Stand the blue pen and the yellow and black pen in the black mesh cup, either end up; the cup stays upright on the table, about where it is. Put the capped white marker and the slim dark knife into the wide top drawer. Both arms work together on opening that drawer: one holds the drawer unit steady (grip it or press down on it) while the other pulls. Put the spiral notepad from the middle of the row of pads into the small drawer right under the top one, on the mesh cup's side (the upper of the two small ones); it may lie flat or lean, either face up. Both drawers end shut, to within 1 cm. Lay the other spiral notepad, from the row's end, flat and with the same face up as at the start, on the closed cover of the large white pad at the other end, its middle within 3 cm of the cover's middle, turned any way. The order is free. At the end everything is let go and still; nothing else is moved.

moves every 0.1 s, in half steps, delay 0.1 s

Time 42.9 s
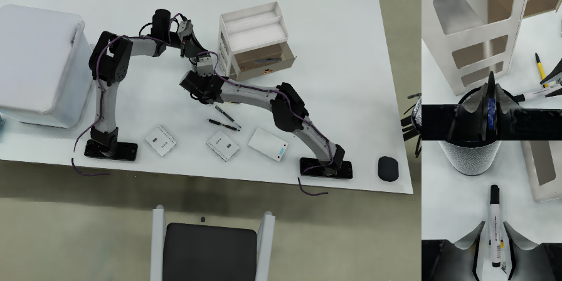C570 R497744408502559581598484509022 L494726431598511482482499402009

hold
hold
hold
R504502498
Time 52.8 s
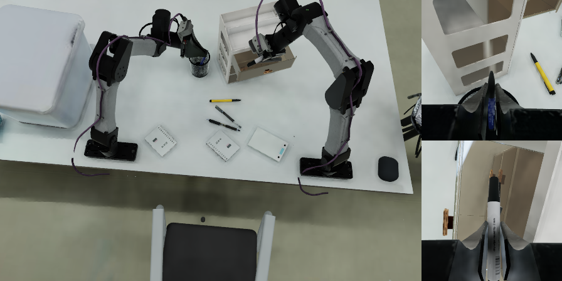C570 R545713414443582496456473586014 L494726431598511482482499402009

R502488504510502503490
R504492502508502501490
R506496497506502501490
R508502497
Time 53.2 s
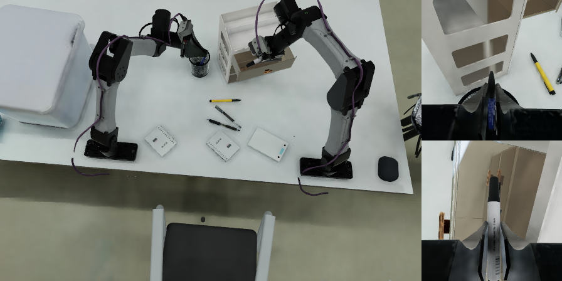C570 R544714415441581499457470585014 L494726431598511482482499402009

R508508497
R510508497
R510508495
R512508495500504496490
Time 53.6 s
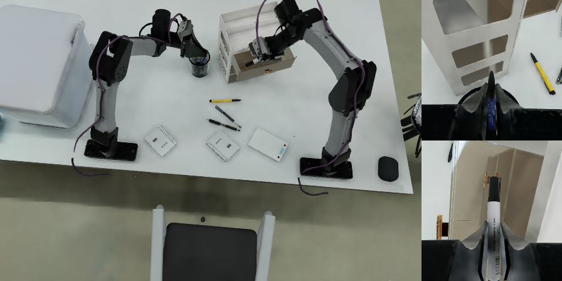C570 R544714415439579500457467584014 L494726431598511482482499402009

R514506495499504494490
R516506495499504494490
R516506495499504492490
R516506495499504492490
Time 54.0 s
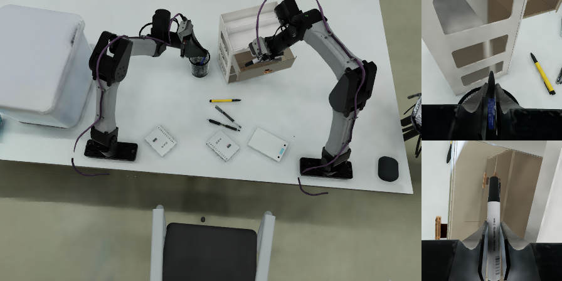C570 R543714415439579501457466584014 L494726431598511482482499402009

R514506495497504492490
R514506495497504494490
R512504495497504494490
R512504497497502494490
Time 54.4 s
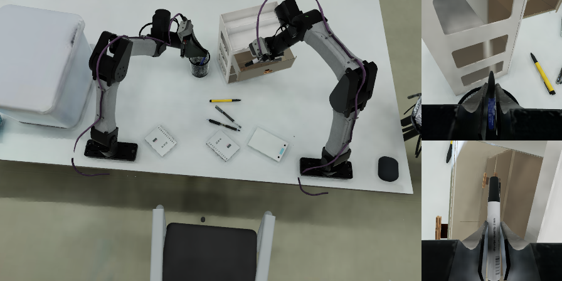C570 R544714415439579501457466584014 L494726431598511482482499402009

R510504497497502494490
R508504497
R508504497
R508504497
R508504497
R508504497
R506504497
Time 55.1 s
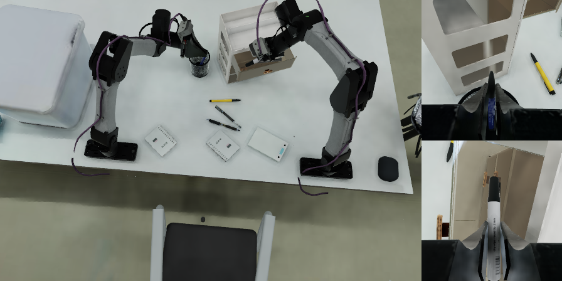C570 R544714415440580501457466584014 L494726431598511482482499402009

R504504498
R502504498
R500504498
R500504498
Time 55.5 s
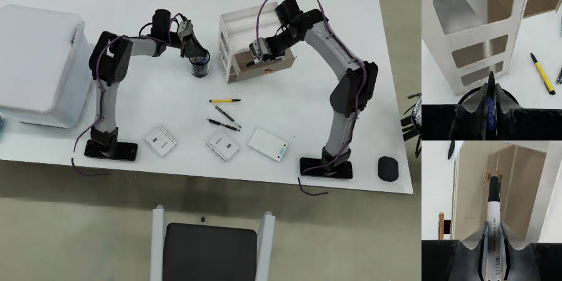C570 R545714415441580501457467584014 L494726431598511482482499402009

R500504498
R500504498
R500504498
R500504498
R500504498
R500504498
R498504498498500500514 L500498500500500500540
R500504498498500500510 L500498500500500500540
R499502494496500500508 L500496500498500500540
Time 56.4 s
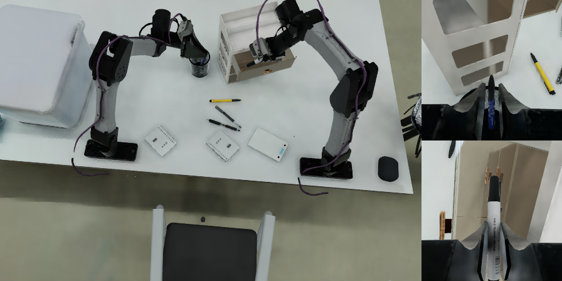C570 R547715414444583501457470585025 L494726431598511482482499402046

R491494495497498506500 L500494498498500500540
R491482493494500505500 L500482498496500500536
R495472488490500503500 L500470498496500502519
R489428513503516510500 L493464489499500506500
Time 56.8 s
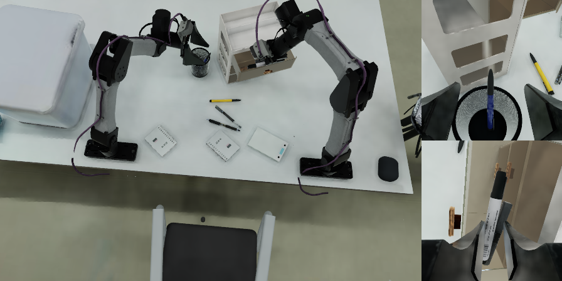C570 R548715412447585498456475586024 L494727430598511482482496402086

R480388540520530516500 L488456483503500508500
R493374533530554523500 L472432456517500510500
R507374513532572525500 L458416432529500513500
R522378482533584529500 L438416397536504517500
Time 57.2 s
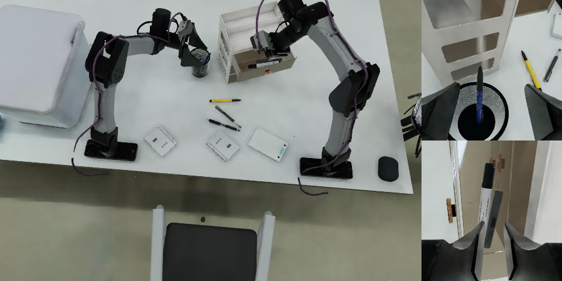C570 R552708412450586509476476594024 L490721425597517482482494402086

R526368476541590532500 L428426376538506521500
R513374491547590548500 L426468366534508523500
R501384508548590560500 L425504360528512526500
R498422524546588568500 L427546360521514528500
